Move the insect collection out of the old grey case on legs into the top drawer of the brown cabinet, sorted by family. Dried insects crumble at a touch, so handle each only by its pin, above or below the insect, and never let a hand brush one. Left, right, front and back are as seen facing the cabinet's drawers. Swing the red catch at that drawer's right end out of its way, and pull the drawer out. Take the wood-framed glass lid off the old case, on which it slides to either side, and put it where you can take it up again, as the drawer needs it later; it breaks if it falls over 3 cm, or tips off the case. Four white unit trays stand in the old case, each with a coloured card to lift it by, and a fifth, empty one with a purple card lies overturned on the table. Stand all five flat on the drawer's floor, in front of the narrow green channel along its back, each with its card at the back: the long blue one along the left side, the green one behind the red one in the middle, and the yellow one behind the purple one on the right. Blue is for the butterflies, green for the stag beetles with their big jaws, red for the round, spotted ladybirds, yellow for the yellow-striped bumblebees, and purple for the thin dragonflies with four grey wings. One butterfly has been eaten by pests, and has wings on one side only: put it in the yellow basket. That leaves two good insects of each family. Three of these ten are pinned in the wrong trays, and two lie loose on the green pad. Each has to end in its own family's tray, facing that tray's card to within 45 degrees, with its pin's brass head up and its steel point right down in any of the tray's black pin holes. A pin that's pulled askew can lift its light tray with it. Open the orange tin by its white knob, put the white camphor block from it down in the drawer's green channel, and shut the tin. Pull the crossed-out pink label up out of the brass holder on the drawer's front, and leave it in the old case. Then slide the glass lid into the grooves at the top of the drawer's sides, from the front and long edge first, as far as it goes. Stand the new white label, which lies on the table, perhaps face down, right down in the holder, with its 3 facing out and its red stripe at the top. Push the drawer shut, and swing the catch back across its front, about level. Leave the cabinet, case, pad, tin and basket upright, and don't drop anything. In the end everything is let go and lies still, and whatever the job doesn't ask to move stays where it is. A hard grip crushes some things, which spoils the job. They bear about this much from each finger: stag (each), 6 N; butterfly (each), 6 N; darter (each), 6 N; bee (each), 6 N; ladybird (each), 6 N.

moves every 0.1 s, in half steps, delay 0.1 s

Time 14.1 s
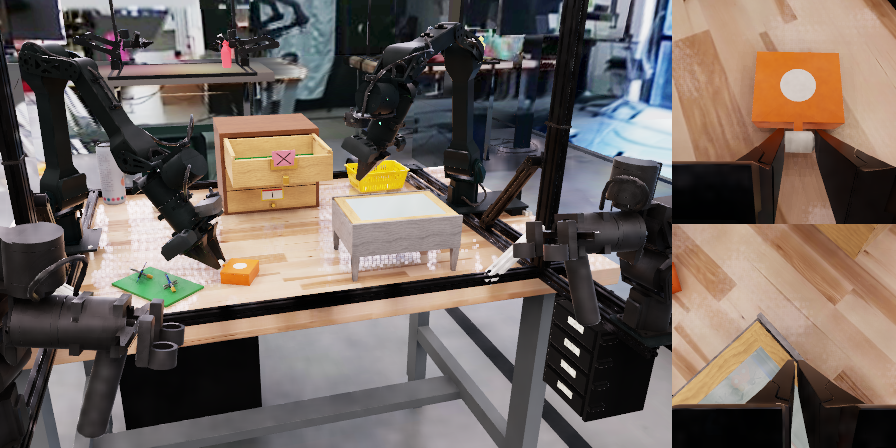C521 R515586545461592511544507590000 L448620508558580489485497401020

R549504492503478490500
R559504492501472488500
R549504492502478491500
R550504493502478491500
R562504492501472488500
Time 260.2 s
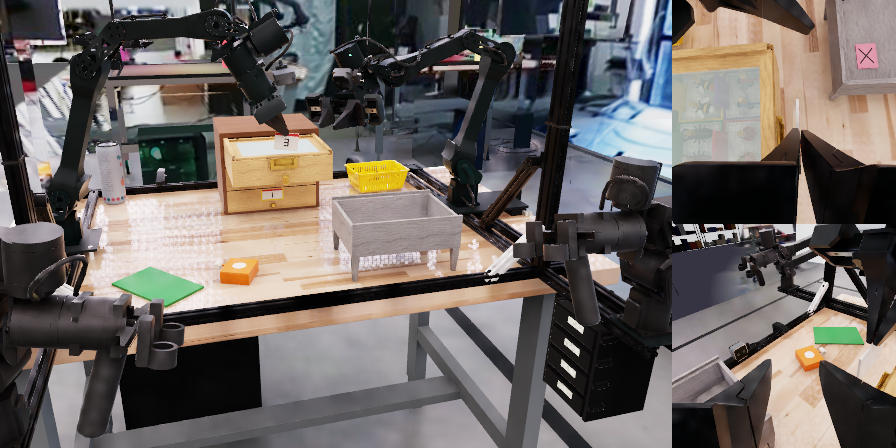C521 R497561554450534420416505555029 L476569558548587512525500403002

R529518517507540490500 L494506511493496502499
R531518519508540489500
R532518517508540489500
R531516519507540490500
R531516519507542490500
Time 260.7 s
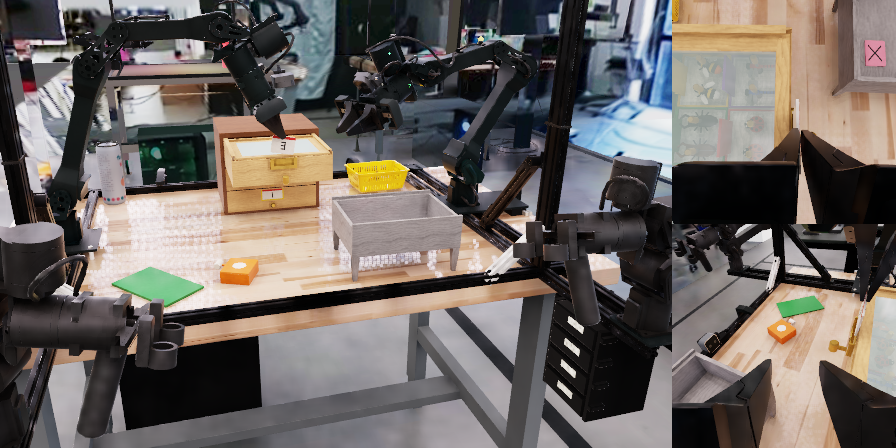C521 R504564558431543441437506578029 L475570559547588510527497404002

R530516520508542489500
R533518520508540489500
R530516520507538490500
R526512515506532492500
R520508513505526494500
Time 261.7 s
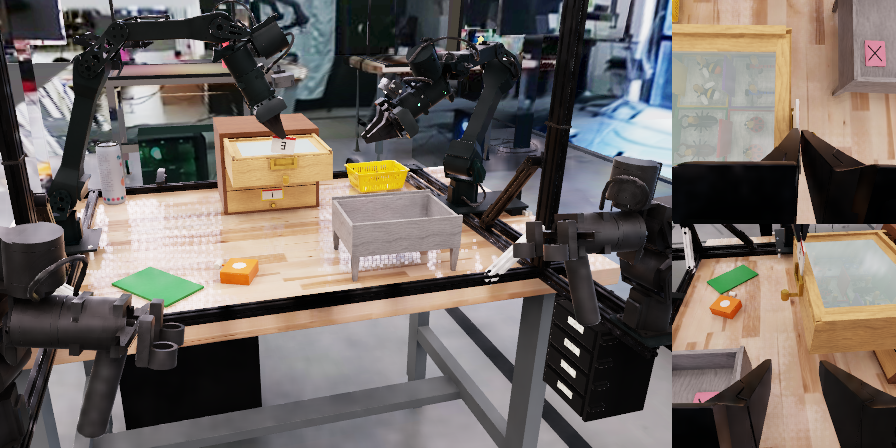C521 R515569564419556482480502598029 L475570559547588510527497404002

R509502504503510500500
R509504504502510497500
R508502506502512497500
R505502504501508498500
hold
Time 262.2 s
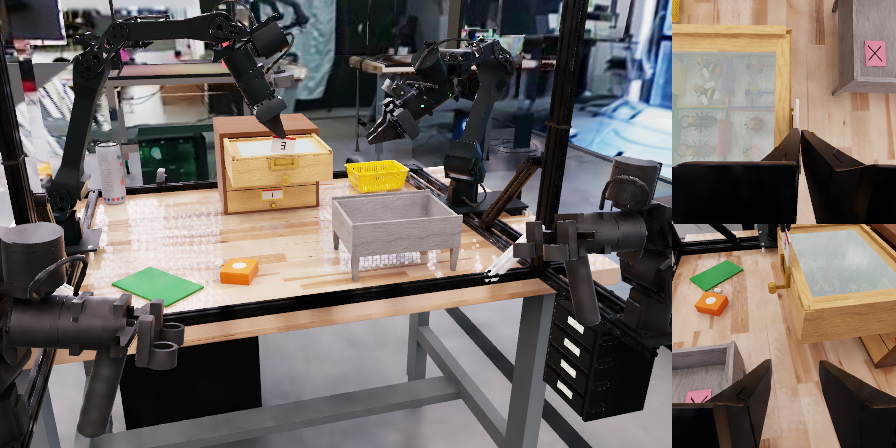C521 R518570565419557491489500599029 L475570559547588510527497404002

hold
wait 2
L500508500
L500516500
L500520500
L500516500502500497499
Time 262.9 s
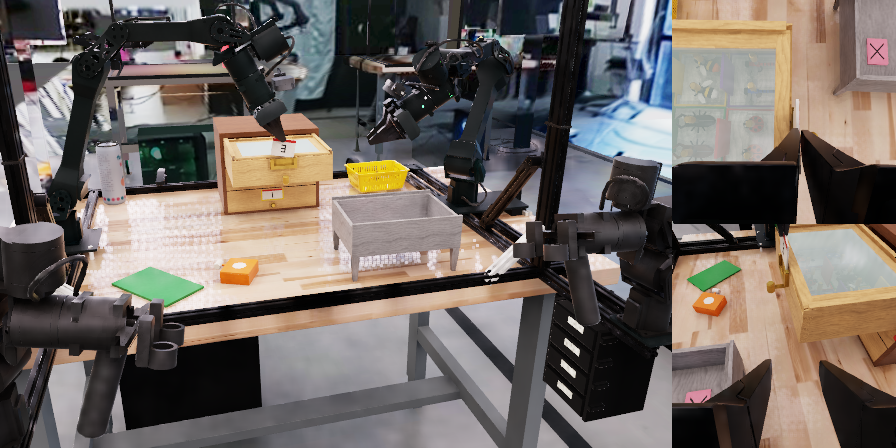C521 R518570565419557491489500599029 L475572559546588510527497404002

L500510500503500492499
L500508500504500488499
L497508500504500485499
L496508499504500485499
L497506498504500485499
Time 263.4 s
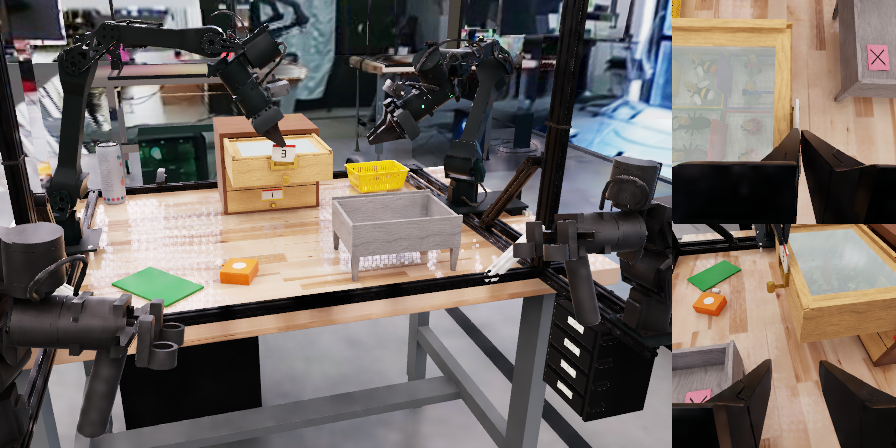C521 R518570565419557491489500599029 L475574559554583512527497404002

L497506498505500484499
L498510499503500490499
L500510500
L500510500
L500510500
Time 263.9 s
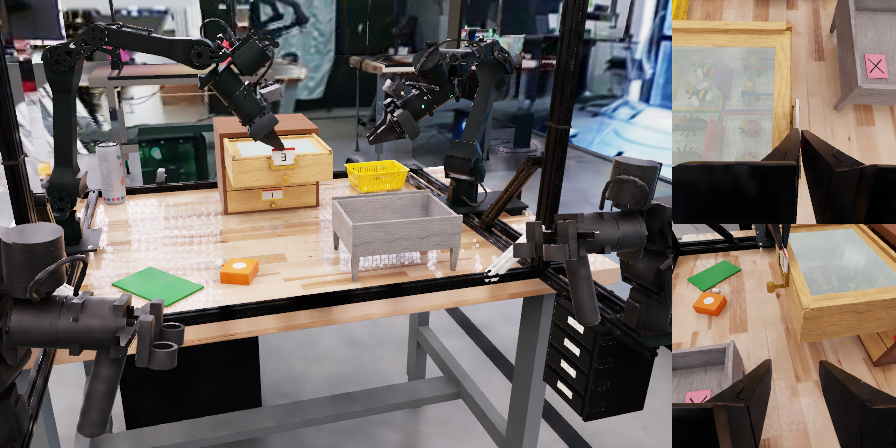C521 R518570565419557491489500599029 L475576558561578514527497404002

L498506499
hold
hold
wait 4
R495506514492512501500 L500502500502500501514
R489510527482524504500 L500500500500500500512
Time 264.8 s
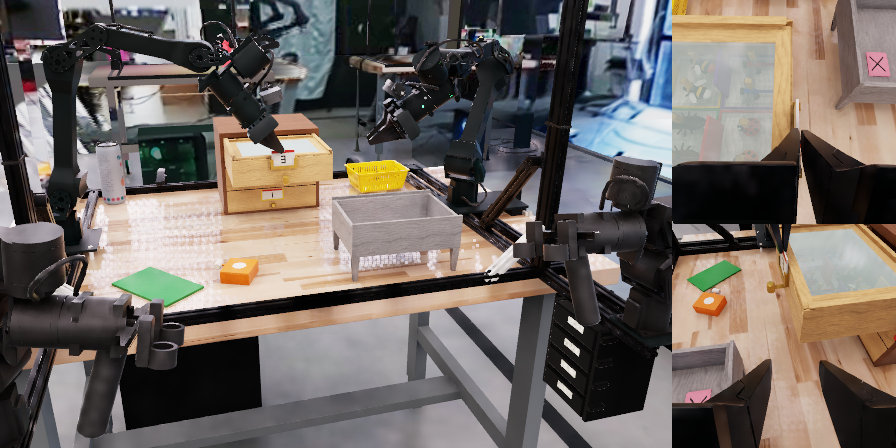C521 R518570566418557492490500600029 L475577558561578514527497404003

R486514532476532505500 L502498501500500500509
R486514532476532505500
R487514533476532505500 L498476499501496498500
R489514532478530503500 L495456496502492497500
R489512532479530504500 L489462492503478492487
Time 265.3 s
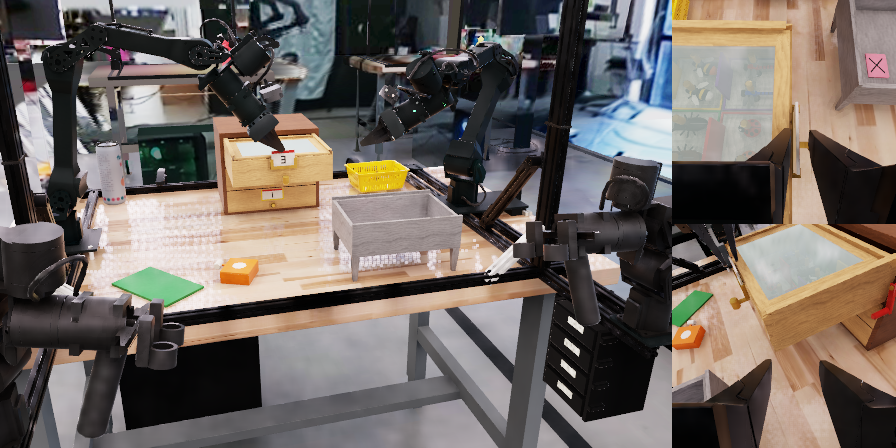C521 R515574574416553503516519597029 L474574558561578516528498404013

R489512532476532505500 L485482486506466489487
R487514533476532505500 L484498485505460486495
R486514532476532505500 L482498487507460485500
R486514532479530504500 L481500488507462485500
R487514533479530504500 L480506490507462485500
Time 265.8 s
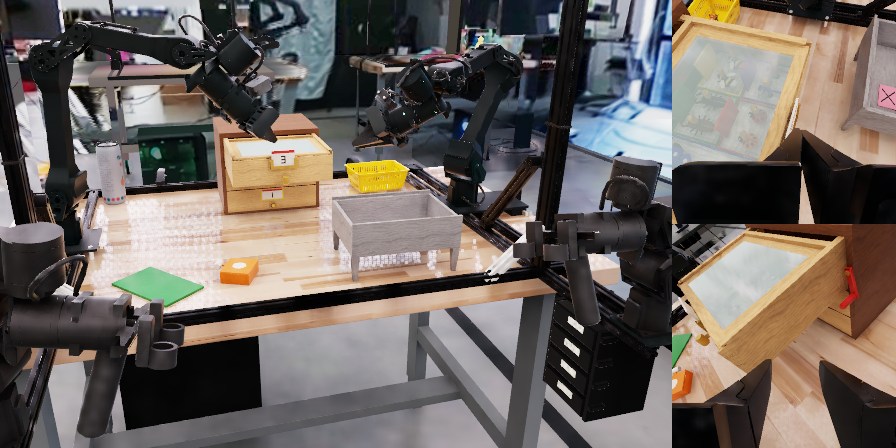C521 R513577582416552516539538584029 L471570555561570537554498416000

R489516532478532503500 L484514488507462485500
R489514532476532505500 L485518486507462485500
R489512532476532505500 L490524487507462485500
R487514533478530506500 L490528487507462485500
R489514532478530506500 L494532488508462483500
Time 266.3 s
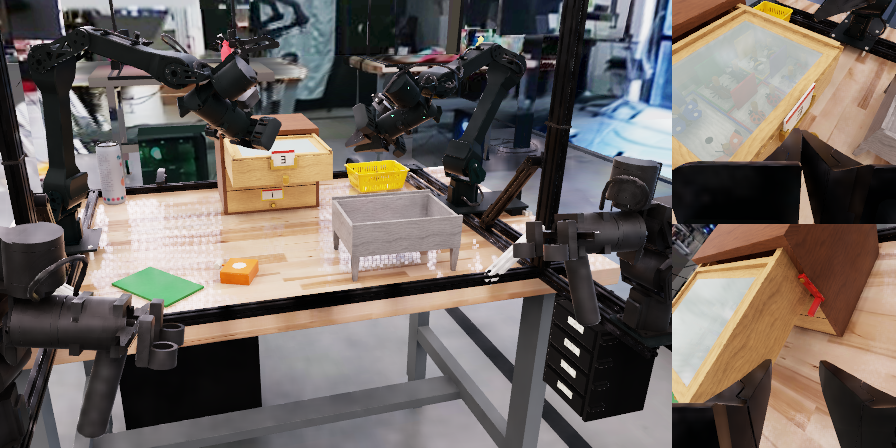C521 R510581591420553529558554561029 L467574552554559561578494437000

R489514532476530505500 L498532486508462483500
R487514530478530503500 L503532490506462482500
R487514530478532503500 L505532494506462482500
R487514530476532505500 L507538500506464482500
R489514532476530505500 L509538504507464480500
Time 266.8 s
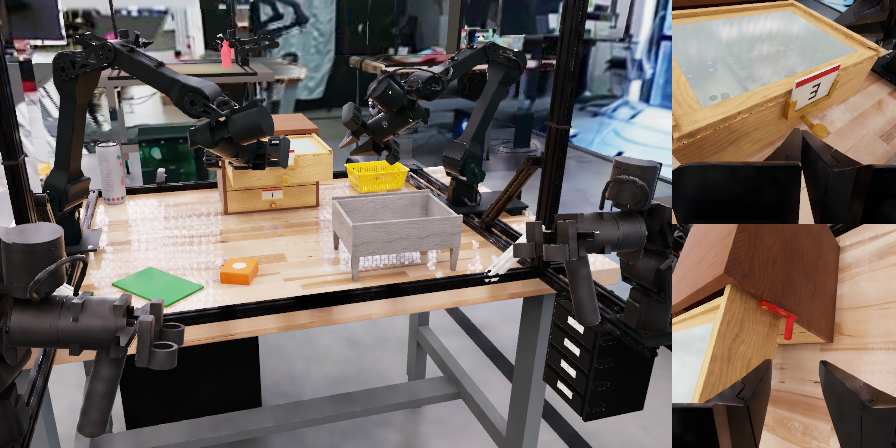C521 R508585598427556539568566532029 L466582550538547579592484465000

R494508518486518505500 L509538514505468481500
R496502505496506502500 L507536520503472482500
L500522530503486490500
L493506535502494497500
L491500531
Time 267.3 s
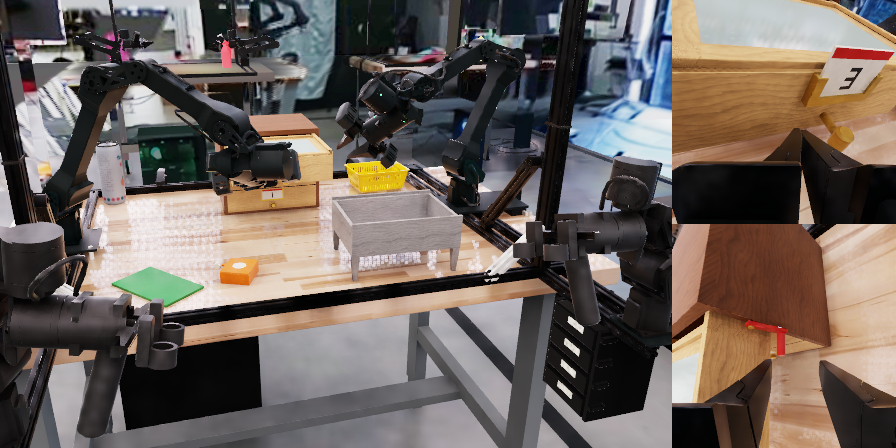C521 R507587601430558543569570519029 L467590555526540588595473485000

L493498522
L489500537
L485500556
L479502567
L479502567
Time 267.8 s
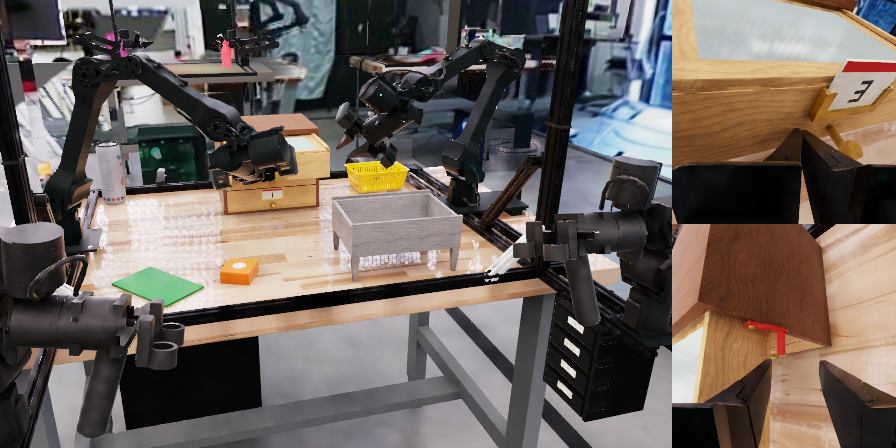C521 R507587601430558543569570519029 L464590565526540588595473485000

L479500570
L479502570
L479500567
L479500567
L480502563
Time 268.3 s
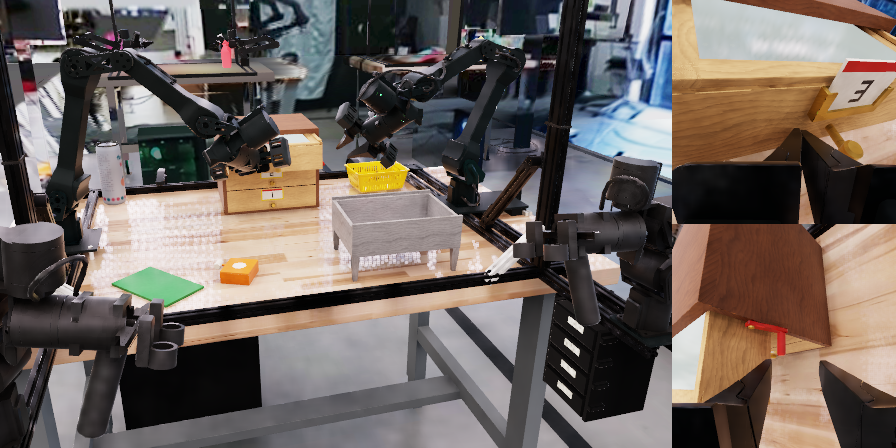C521 R507587601430558543569570519029 L459590581526540588595473484000

L482502557500498503500
L486500545
L492500524
L493500520
L494500521
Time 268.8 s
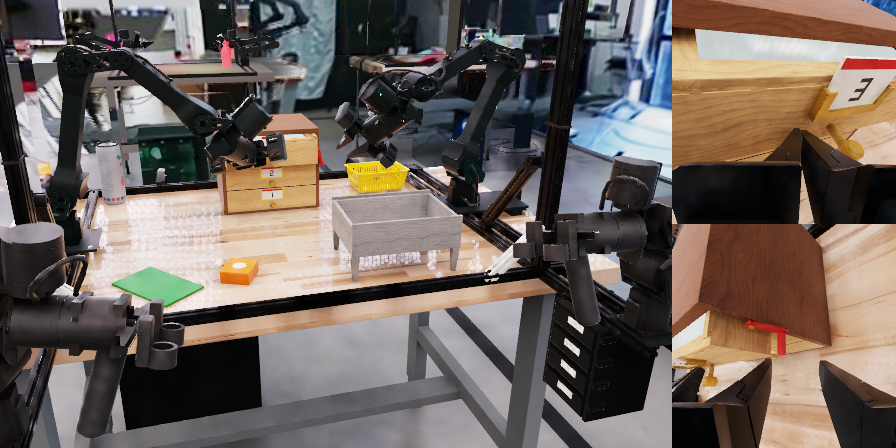C521 R507587601430558543569570519029 L457590592525541588595474485000

L492500524
L493500520
L495500516
L497500510
L497500510
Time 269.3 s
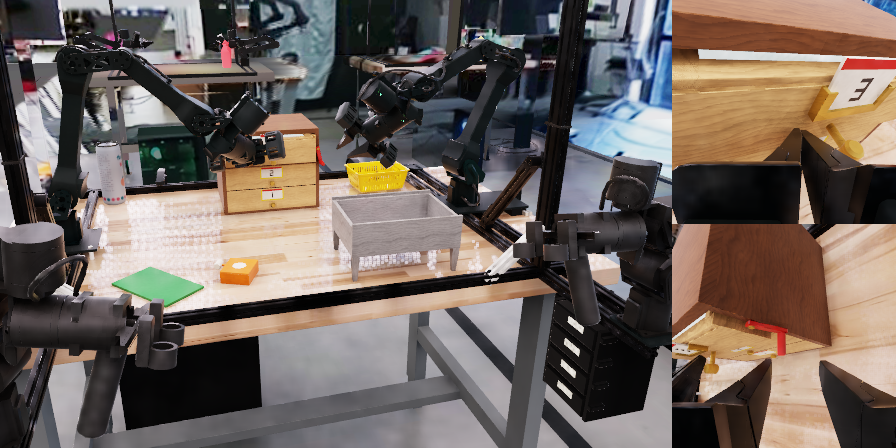C521 R507587601430558542569570519029 L455590596525541588595474485000

L496500509
L496500512
L496502512
L494502511
L498500506
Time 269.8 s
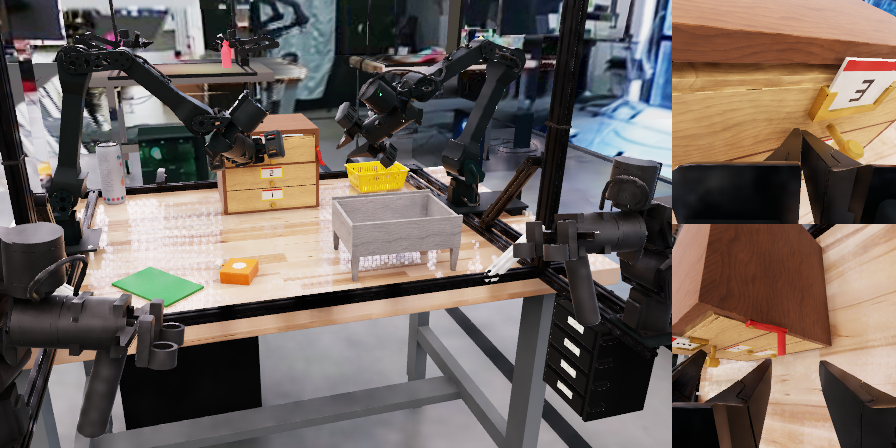C521 R507587601430558542569570519029 L455590598525541588595474485000

hold
L498500503
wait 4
R480506503 L501498473
R461516508 L505496441
R462516507 L508496440
R465516506 L487488448501502498540
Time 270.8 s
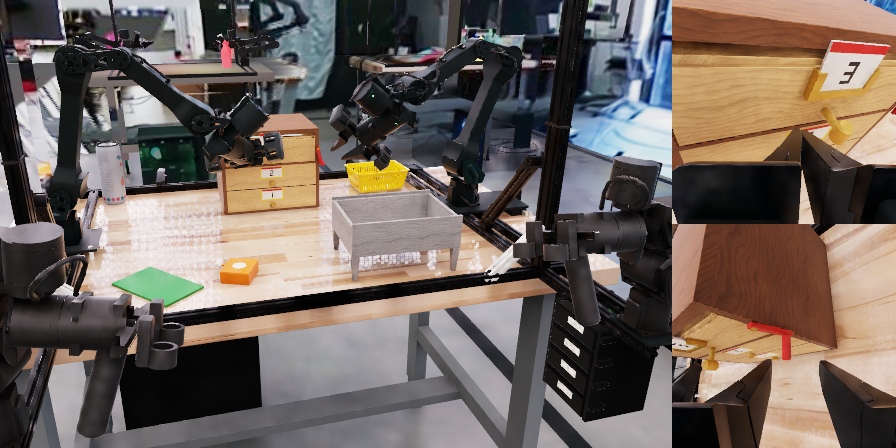C521 R502589602431558543569569519029 L455589592524541588596474486000

R464518508 L466482449500502500540
R466516509 L464484452500502500536
R473514509 L462482454500500500517
R477516510 L456480452500500500505
R482516511 L461482453
